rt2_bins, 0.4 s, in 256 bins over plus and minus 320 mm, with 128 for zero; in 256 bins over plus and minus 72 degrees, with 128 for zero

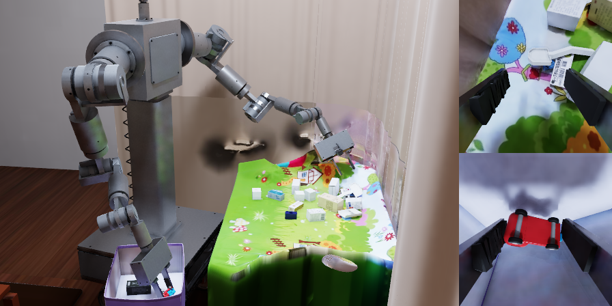R 291 -574 -54, 35 1 -94, -3 100 0, 57. L 761 309 117, 57 -31 -76, -79 -48 -39, 59. Camera 943 -1737 923, -32 88 -34, 94 34 0

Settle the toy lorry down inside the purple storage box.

0 127 126 115 128 128 128 118 128 128 128 128 128 128 101
